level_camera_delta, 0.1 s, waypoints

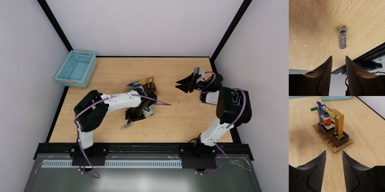R 208 682 480, -95 -1 30, 30 3 95, 30. L -93 790 287, -20 98 -6, 36 2 -93, 24. Camera 849, 0 86 50, 100 0 0

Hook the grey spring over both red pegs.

R500500500500500500501 L498510491495494503501
